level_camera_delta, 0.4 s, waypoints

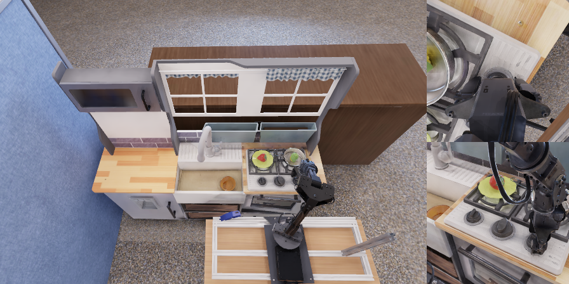R 349 1040 445, 0 100 1, 40 0 -91, 51. Camera 1057, -3 84 54, 100 3 0

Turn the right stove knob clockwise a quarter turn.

R504483498500502500501
